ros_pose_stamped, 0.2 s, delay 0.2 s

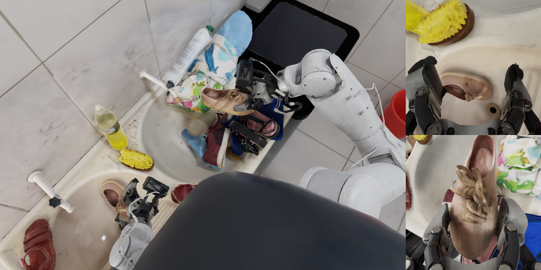R 320 -434 187, 66 36 -66, 43 -90 -6, 67. L 421 -61 29, 54 -60 -58, -81 -20 -54, 85. Camera 152 -14 892, 24 -34 -91, -81 -58 0
right_pose: {position: {x: 0.3204, y: -0.4340, z: 0.1870}, orientation: {x: -0.890, y: -0.189, z: -0.397, w: 0.118}}
right_gripper: {position: 0.0667}
left_pose: {position: {x: 0.4210, y: -0.0612, z: 0.0288}, orientation: {x: 0.627, y: -0.632, z: 0.455, w: 0.024}}
left_gripper: {position: 0.0852}

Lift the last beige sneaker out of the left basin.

right_pose: {position: {x: 0.3098, y: -0.4851, z: 0.1891}, orientation: {x: -0.896, y: -0.152, z: -0.409, w: 0.081}}
right_gripper: {position: 0.0262}
left_pose: {position: {x: 0.4316, y: -0.0324, z: -0.0059}, orientation: {x: 0.726, y: -0.520, z: 0.445, w: 0.068}}
left_gripper: {position: 0.0857}
